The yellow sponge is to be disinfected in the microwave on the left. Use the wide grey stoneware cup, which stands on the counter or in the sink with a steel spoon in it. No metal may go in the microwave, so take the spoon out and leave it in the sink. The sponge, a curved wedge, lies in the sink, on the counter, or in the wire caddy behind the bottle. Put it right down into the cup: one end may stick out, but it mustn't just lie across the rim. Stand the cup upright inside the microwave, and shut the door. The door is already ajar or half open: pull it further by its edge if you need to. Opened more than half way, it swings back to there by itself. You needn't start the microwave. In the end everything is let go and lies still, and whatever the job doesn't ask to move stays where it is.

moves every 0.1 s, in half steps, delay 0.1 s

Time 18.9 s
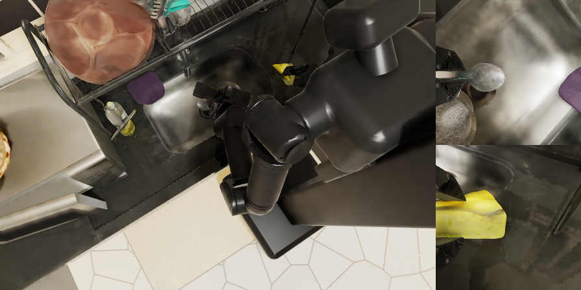C575 R567779393455582535571557459048e667707325 L493795361471595515526493596010e524722268

R468498491492504506490 L491512489498492496490e489498501
R470498492492504506490 L491510489498492496491
R470498492491506508490 L492512491498492496490
R471498494491506508490e490516521 L489514491498492496490
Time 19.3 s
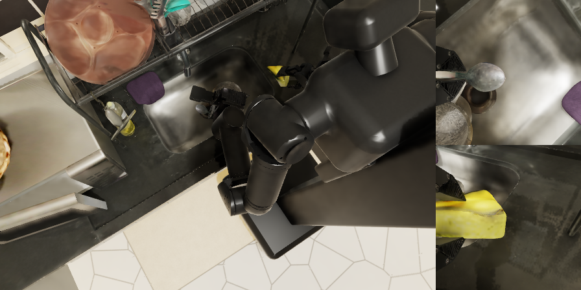C575 R561779391452582532567557453048e665710328 L491797359473596512520493598010e523722268

R470500492489506506490e492518528 L491514492497492495490
R468500494489504506490 L490514494497492495491
R468498494491506508490 L490512494500492494490
R474498496492506506490 L492510493498492496490e487498500
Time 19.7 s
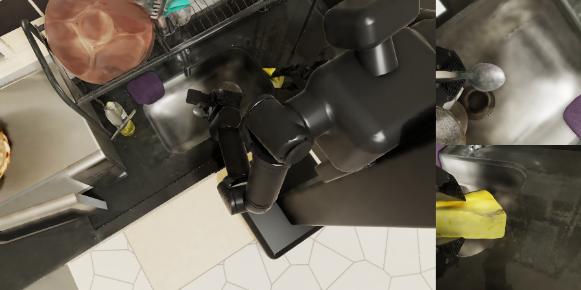C575 R556779389450582528562556446048e662713331 L490800357476597509515494599010e523722269

R472500492490504505490e491514526 L491512492498492496490e483498501
R471500496489506506490e493518536 L490514494498494496490
R467498495491504508490 L487514494498492493491
R470500495489504506490 L487514494498492493490
